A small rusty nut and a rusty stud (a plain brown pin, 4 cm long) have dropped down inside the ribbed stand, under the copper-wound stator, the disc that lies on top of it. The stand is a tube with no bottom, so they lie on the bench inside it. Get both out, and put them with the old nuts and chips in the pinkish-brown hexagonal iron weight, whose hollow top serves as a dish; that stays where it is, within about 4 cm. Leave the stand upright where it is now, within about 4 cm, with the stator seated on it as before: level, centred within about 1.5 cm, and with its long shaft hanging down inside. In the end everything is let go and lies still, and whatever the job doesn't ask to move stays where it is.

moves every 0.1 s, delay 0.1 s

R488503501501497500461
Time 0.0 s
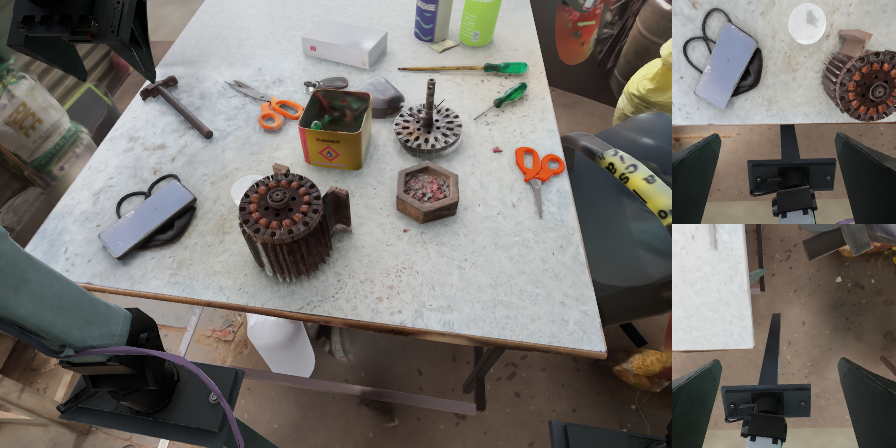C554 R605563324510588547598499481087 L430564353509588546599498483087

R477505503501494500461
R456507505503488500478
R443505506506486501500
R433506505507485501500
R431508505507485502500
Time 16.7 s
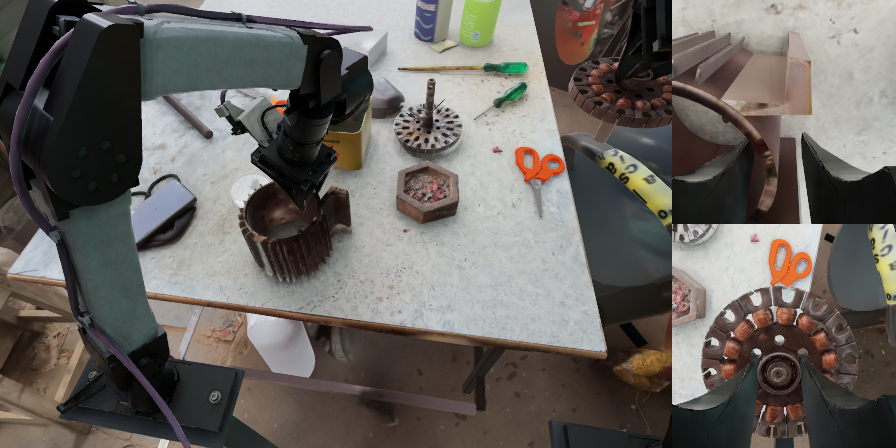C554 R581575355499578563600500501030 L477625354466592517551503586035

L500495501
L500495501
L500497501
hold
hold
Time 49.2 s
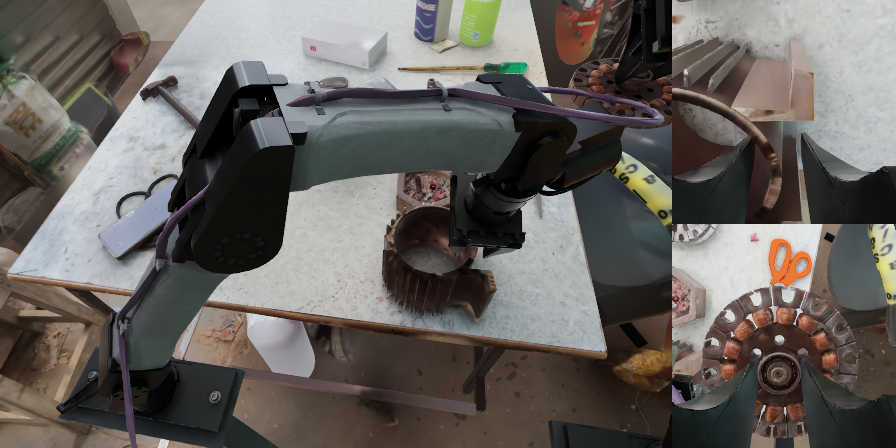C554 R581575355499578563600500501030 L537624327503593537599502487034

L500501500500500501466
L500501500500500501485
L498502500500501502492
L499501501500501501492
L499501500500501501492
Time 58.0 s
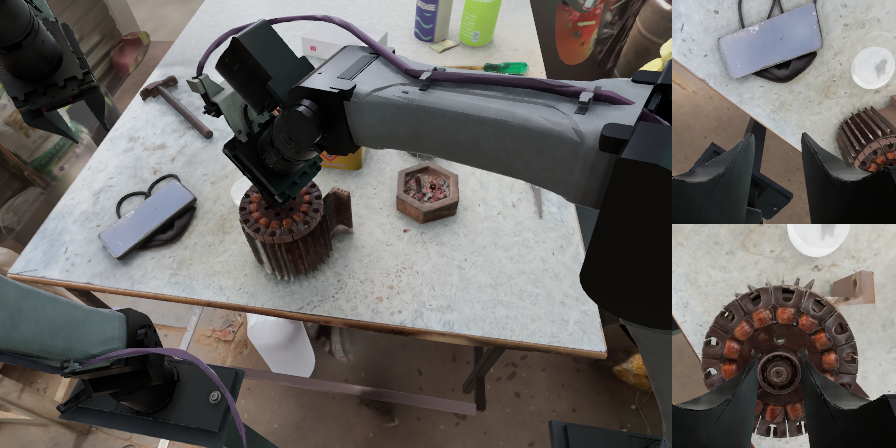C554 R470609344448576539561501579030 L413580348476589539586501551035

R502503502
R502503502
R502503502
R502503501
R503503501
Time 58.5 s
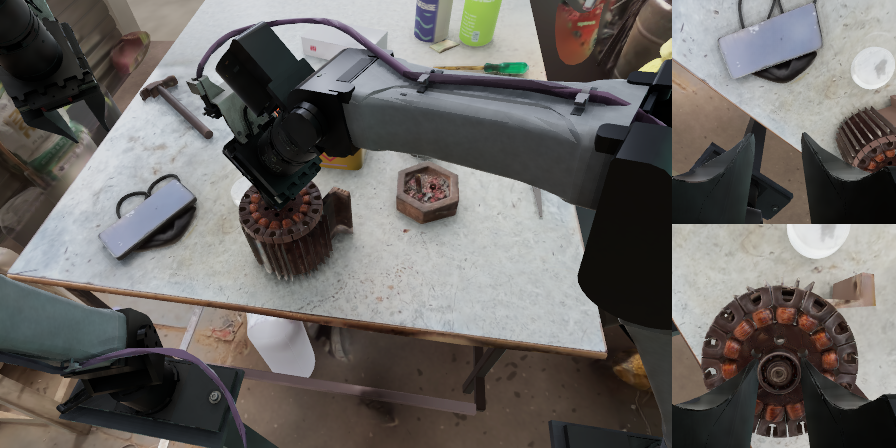C554 R470609345448576539561501579030 L413580348476589539586501551035

R503503501
R503503500
R503502500
R503502500
R503502500
R503502500
R503502500499500499518
R503502500499500499518
R502502500499500499516
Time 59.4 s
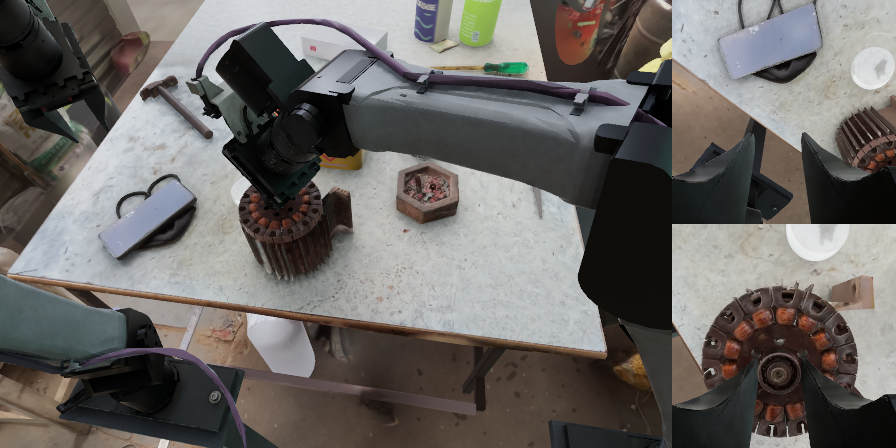C554 R470608345447575540561500579039 L413580349476589539586501551035

R502513496497500497500
R501524494496499495500
R502525494495499495500
R501525494495499495500
R501524494496499495500
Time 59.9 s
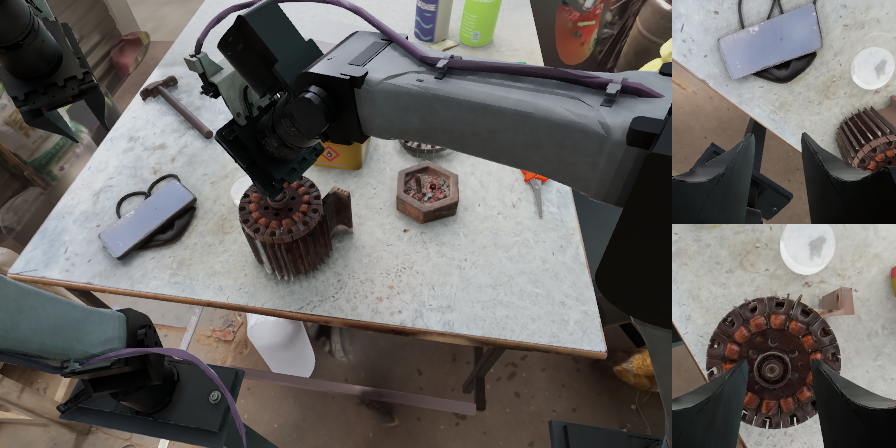C554 R470603347445572543561500579047 L413580349476589539586501551035

R500521495496500496500
R501516497497500497500
R501510498
R501494498501500501500
R502482497502500503500
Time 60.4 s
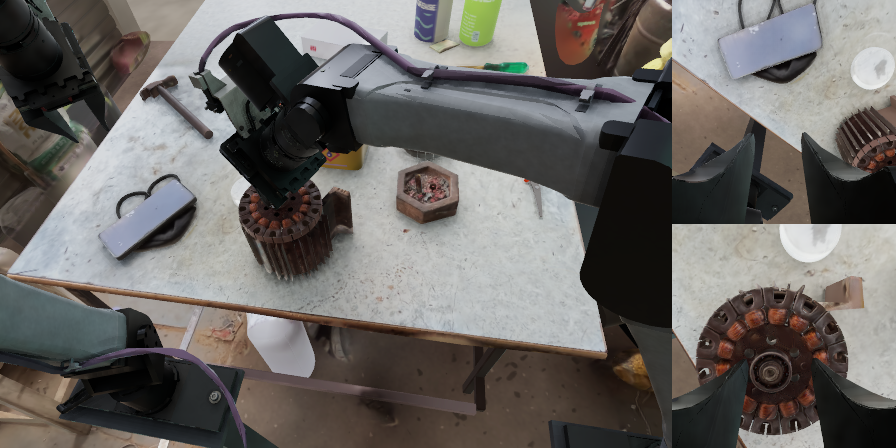C554 R471608346448575540561500579047 L413580349476589539586501551035

R505462497505500507500
R507440498507501510500
R524429504508504511500
R540426510508508510500
R556441515505511506500
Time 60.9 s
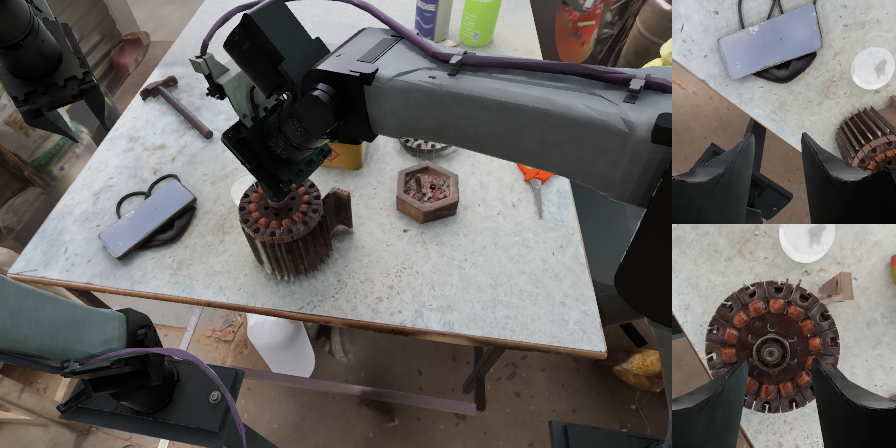C554 R474600345446572543562500578047 L413580349476589539586501551035

R563457519503513503500
R556471516501512502500
R548475512501510502500
R537476508502508502500
R531475505502507502500
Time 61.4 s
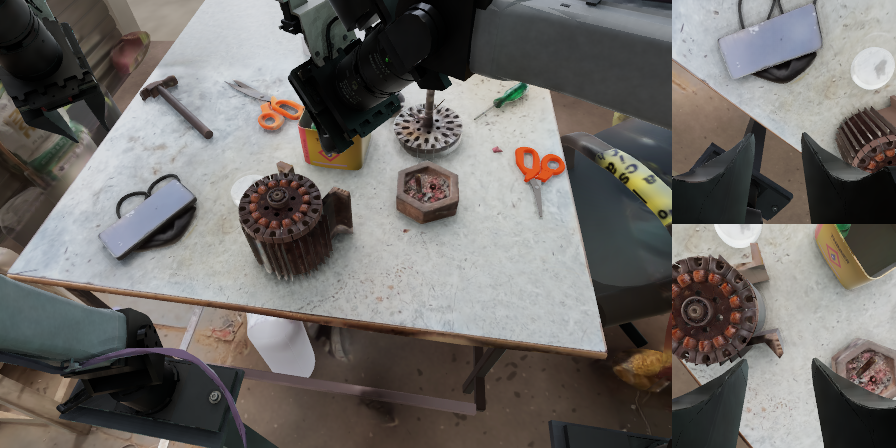C554 R496590353453572551573500568047 L413580349476589539586501551035

R520476501503504503500
R512479500503503503500
R507481498503502503500
R506481498503501503500
R506481498503501503500
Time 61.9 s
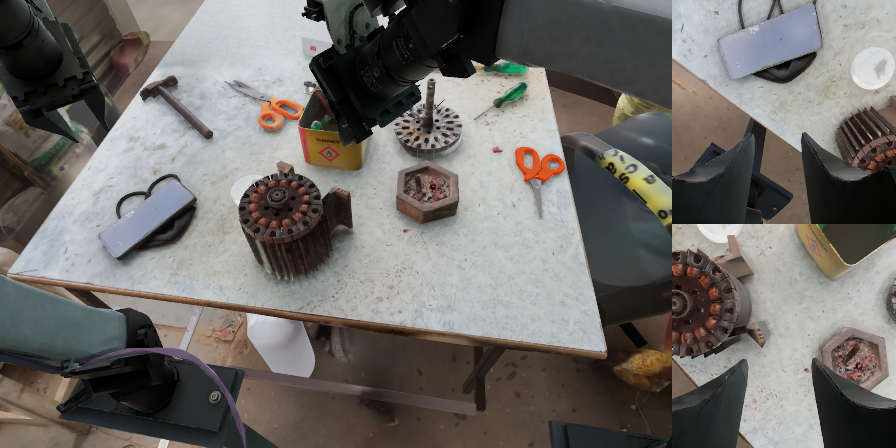C554 R500588354455572552576500565047 L413580349476589539586501551035

R505481498503501503500
R505483499503501503500
R503490500
R502497500
R500502500
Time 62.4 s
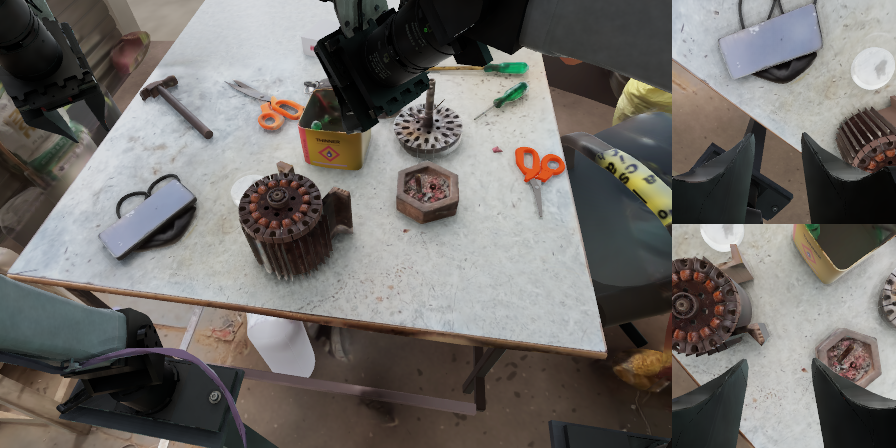C554 R502583354453569555576500565047 L413580349476589539586501551035

R499503500
R499502501
hold
hold
hold
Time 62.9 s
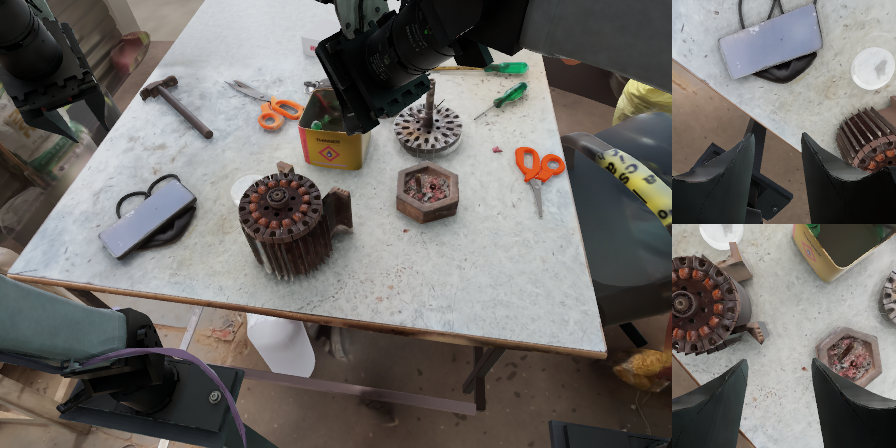C554 R502584353453570555576500565047 L413580349476589539586501551035

hold
hold
hold
hold
hold
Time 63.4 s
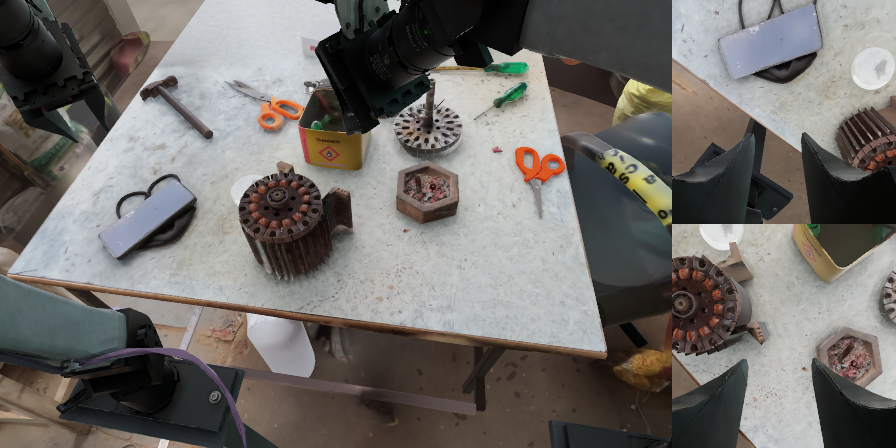C554 R502584353453569555576500565047 L413580349476589539586501551035

hold
hold
hold
hold
hold
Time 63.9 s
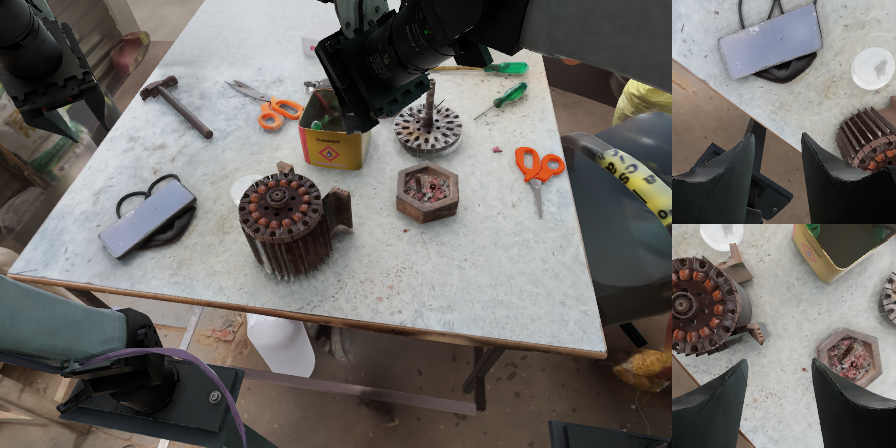C554 R502583354453569555576500565047 L413580349476589539586501551035

done
